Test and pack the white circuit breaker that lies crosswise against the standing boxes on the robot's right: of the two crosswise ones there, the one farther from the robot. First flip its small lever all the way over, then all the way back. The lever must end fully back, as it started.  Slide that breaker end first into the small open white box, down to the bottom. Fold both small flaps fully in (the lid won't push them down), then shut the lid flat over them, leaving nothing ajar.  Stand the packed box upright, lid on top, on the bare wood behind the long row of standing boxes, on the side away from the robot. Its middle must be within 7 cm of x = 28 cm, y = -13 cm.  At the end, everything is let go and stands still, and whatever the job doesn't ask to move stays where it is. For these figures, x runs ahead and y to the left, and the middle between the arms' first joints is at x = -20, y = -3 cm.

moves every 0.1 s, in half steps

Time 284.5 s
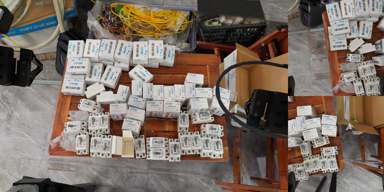C569 R568601282506590543598502482098 L433596305507587549599501484098

R490528507499494498489
R480554513499490498489
R471570514501486497495
R476544506503490497500
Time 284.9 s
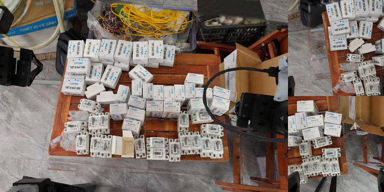C569 R565610285504591541599502486088 L433596305507587549599501484098

R476542504502490495489
R476548510504488494489
R471564513504486494494
R481544506502490495500
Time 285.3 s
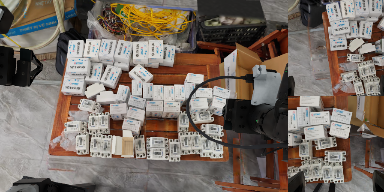C569 R560622287502591541600501494077 L433596305507587549599501484098

R478544505502490495489
R478548514506488493489
R473564514502486495495
R481544506500490496500
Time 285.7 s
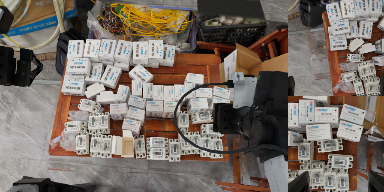C569 R556632289500591542600500501066 L433596305507587549599501484098

R482546508500488496489
R482554514502488495489
R480566513498486494495
R483556507496490495500
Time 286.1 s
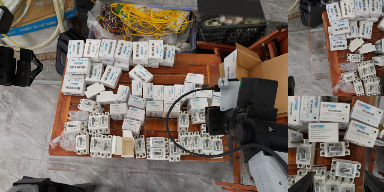C569 R552642292499591542600498507056 L433596305507587549599501484098

R492546506492494497500
R498536505490496498500
R501534508490498498500
R501530506490498498500
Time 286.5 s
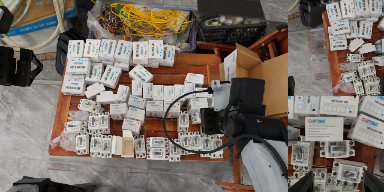C569 R552649292498593536600499509056 L433596305507587549599501484098

R499522507493498499500
R499518507
R499514507497500499500
R501516506497500497500
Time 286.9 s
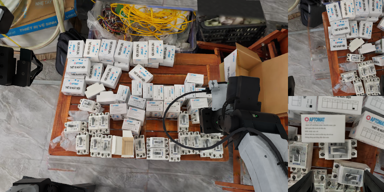C569 R551652292498594533600499509056 L433596305507587549599501484098

R500518504495500498500
R500514504
R500506504
R500502504
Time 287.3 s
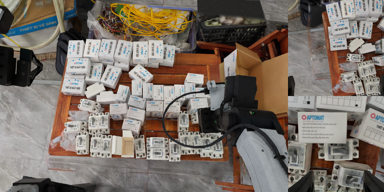C569 R551654292498595531600499510056 L433596305507587549599501484098

R502502504
R502502504
R502502504
R502502504
R500500504
R500500504
R502500504
R502500504
R502500504
R502500504
R502500504
R500520515497500499500
R499536522
R499544522
R500534515496500502500
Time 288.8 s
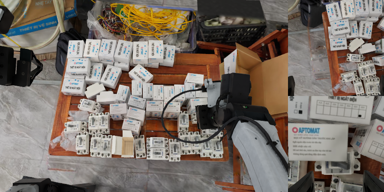C569 R552659296498595530599499510056 L433596305507587549599501484098

R499530507494500501500
R500526504
R499520507496500502500
R499516503
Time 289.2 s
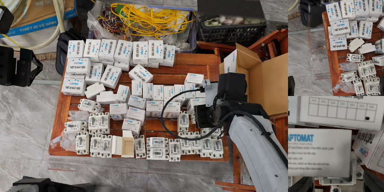C569 R552664297498596527599499510056 L433596305507587549599501484098

R499516503496500502500
R499514503
R498516501496500502500
R498514501
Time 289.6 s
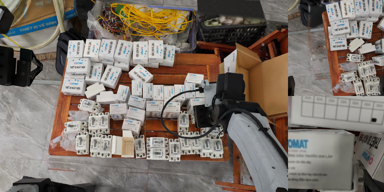C569 R552666297498597526599500510056 L433596305507587549599501484098

R498510501
R498506501
R498504501498500501475
R497502499498500501475
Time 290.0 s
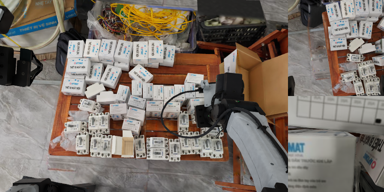C569 R552667298498597525599500510045 L433596305507587549599501484098

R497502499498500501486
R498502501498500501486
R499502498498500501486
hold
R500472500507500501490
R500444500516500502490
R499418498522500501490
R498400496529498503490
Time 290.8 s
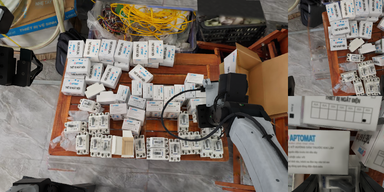C569 R552660297498595532599498510045 L433596305507587549599501484098

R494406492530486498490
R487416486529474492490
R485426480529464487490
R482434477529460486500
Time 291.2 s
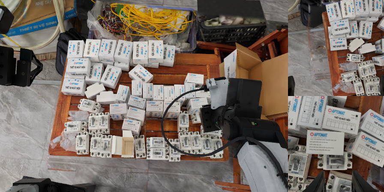C569 R551647296499588547598491519031 L433596305507587549599501484098

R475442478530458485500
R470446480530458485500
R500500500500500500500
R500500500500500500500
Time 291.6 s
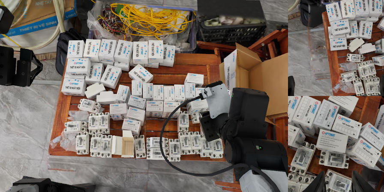C569 R549641294498583556593482531031 L433596305507587549599501484098

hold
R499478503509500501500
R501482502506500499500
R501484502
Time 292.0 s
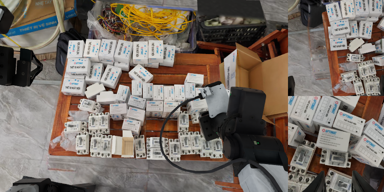C569 R549643294498585553594484530031 L433596305507587549599501484098

R501484502
R503500503495508504500
R508534503475522513500
R514566503454536520500
R514560507455538517500
R513522514478530509500
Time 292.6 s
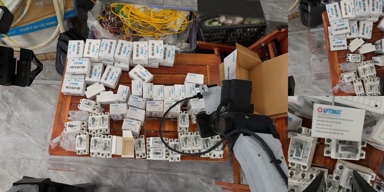C569 R549655291496595532597496523031 L433596305507587549599501484098

R512490517498520505500
R510478518503512503500
R508480514503508503500
R508482514503508501500
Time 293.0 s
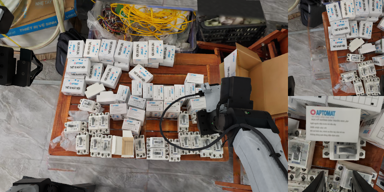C569 R550656292497595529598498517031 L433596305507587549599501484098

R507484512503506501500
R508484514503506501500
R508484514503506501500
R508484514503506501500
R507484512503504501500
R507484512
R507484512
R507484512
R507484512504504500500
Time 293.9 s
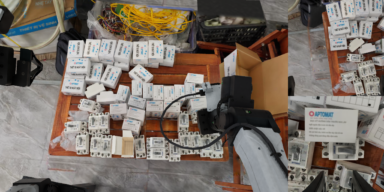C569 R550655292497596529599498516031 L433596305507587549599501484098

R505488511
R502494506
R502494506
R502494506
R502494506
R502494506
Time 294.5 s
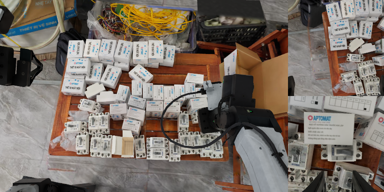C569 R550654293497595530599498516031 L433596305507587549599501484098

R502496504
hold
hold
hold
R501512508498502501525
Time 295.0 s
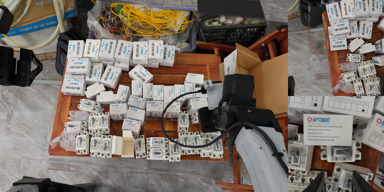C569 R550654293497595531599498515031 L433596305507587549599501484098

R504522514498502501525
R505530517498500501511
R504522509
R501520506
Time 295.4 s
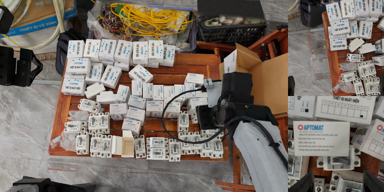C569 R551657296497595530599499514055 L433596305507587549599501484098

R501518506498500501500
R500524504
R500524504
R500522504496500502500
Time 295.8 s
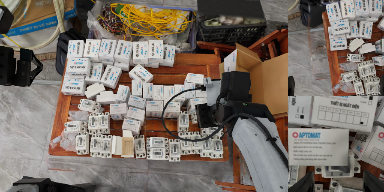C569 R552659297497595530599499514055 L433596305507587549599501484098

R501524502
R501520502
R499512503
R497508499
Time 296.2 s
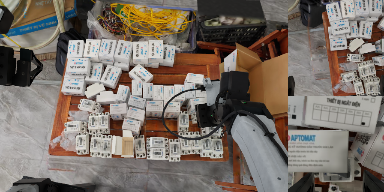C569 R552661298497596529599499513055 L433596305507587549599501484098

R497506499
R497506499
R497506499
R497506499
R497506499
R497506499
R498506496
R498506496
R498504496
R498504496
R498514496496498500500
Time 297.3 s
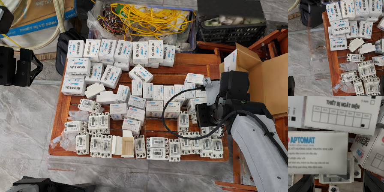C569 R552662298497596529599499513055 L433596305507587549599501484098

R498520496
R499522498494498501500
R498522496494498501500
R498522496494498501500
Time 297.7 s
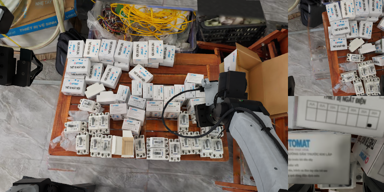C569 R552665298497596526599500513055 L433596305507587549599501484098

R499520498
R499516498
R498512496
R498510494
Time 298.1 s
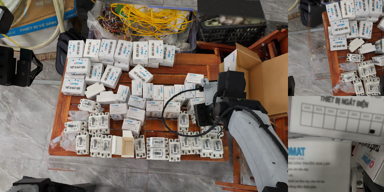C569 R552666299497596526599500513055 L433596305507587549599501484098

R499510492496498500475
R497508493496498500475
R498508494496498500486
R498508494496498500486
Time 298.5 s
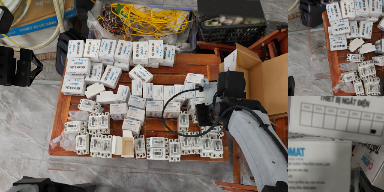C569 R552666299497597526599500513045 L433596305507587549599501484098

R498508494496498500486
R498508494
R498506494
R498506494
R497506493
R497506493
R497506493
R497506493
R498506494
R498506494
R498506494
R498506494
R498506494
R498506494
R499476498507500501490
R501446502516500502490
R499446503516500502490
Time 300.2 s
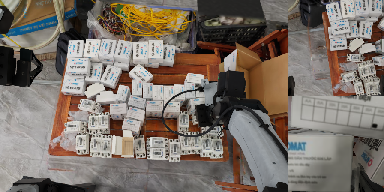C569 R552666298497597524599500513045 L433596305507587549599501484098

R500422504524500500490
R501410502529500503490
R497400499534488498490
R493400494536476493490
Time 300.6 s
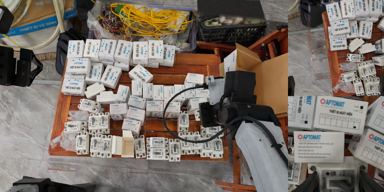C569 R552653298497593536599497515045 L433596305507587549599501484098

R487414486536466489490
R485422480538462486490
R477434477537460484490
R472440481539458483490
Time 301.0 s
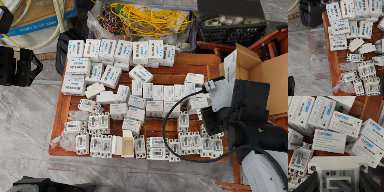C569 R550642295496586551594486530045 L433596305507587549599501484098

R467450484538456482490
R463460485535454480490
R457470486533454479490
R455476487532454478490
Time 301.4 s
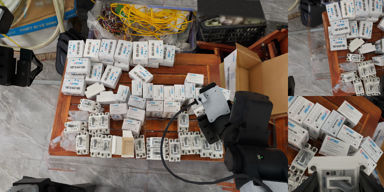C569 R546637294493577563584471546045 L433596305507587549599501484098

R451480486532454478490 L525508492495492493495
R451482486532454478490 L552516484491484489495
R448484485530456478490 L568524477487476484493
R448484485530456478490 L571526472483468481495
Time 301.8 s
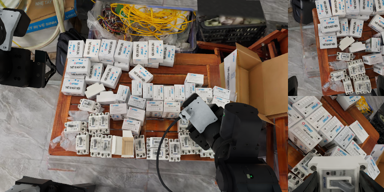C569 R538636292486570570568455558045 L442598303511588546599495487091

R448484485532456478490 L565526470483462481492
R450486485532456478490 L566524472485460480494
R449486483531456476490 L564528472483458481492
R447486484531456476490 L564528472483458481495
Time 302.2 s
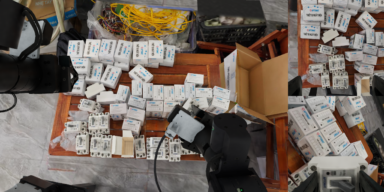C569 R530635290478562575548440564045 L455601299514590540599485500080

R448486485534456477490 L565530474481458482493
R450486485532456478490 L566532476481458482495
R451488482532456478490 L567534478481458482492
R449486483532454478490 L568532477481458482494
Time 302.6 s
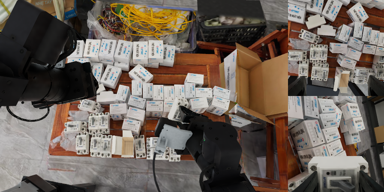C569 R523635289468555578526426562045 L467605294517593534596476517070

R446486482532454478490 L570530481483458481492
R446486482534454477490 L572532480483460481495
R446488480534454479490 L572532480481460482492
R447488479533456479490 L572532480481462482494
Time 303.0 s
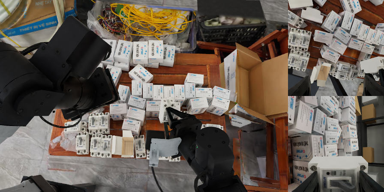C569 R516634288459549577506417556045 L478609291520593530590470532061

R463490481524468485490 L546524487486470488500
R464488483524468485490 L542524486486472488500
R464488483524468485490 L542524486489476490500
R465488485523470488490 L542524486490480491500
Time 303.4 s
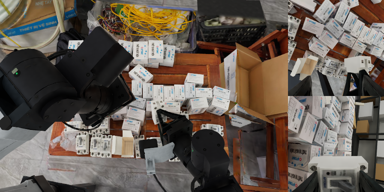C569 R510633286450545574488412546045 L487612289523593527582466546059

R464492483522468486490 L536526487491486495500
R464494483520468487490 L531524491495490498500
R464494483521468489490 L527524491496494500500
R472492486517476493490 L517520495
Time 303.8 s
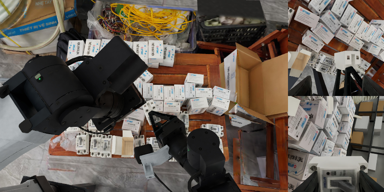C569 R506633285444544570476410537045 L491614287525593526580465550059

R476492484517480493490 L514518496
R477492486515480496490 L514518496
R477490486517480495490 L515522496
R476492484517478495490 L516522497
